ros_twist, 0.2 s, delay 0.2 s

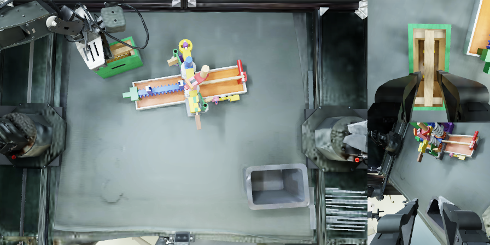R 6 -297 334, -1 68 -73, 44 -65 -61, 32. L 239 212 101, 8 -25 -97, -94 -35 1, 21. Camera -5 -7 717, 7 1 -100, 1 -100 0

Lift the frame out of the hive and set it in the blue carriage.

right_twist: {linear: {x: 0.000, y: 0.000, z: 0.000}, angular: {x: 0.00, y: 0.00, z: 0.00}}
right_gripper: {position: 0.032}
left_twist: {linear: {x: 0.003, y: -0.004, z: -0.017}, angular: {x: 0.00, y: 0.00, z: 0.00}}
left_gripper: {position: 0.020}
